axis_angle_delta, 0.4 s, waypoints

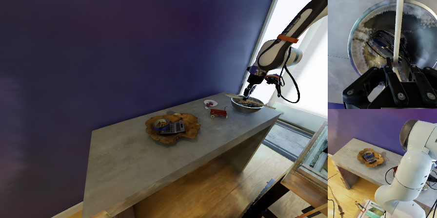R 432 -86 93, 5 1 -100, -13 99 1, 29. Camera 135 744 445, 74 -42 -53, -51 -86 -3

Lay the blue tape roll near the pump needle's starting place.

position: 0.4 1.0 3.8; rotation: -0.05 0.06 1.00 3.6; gripper: 2.9
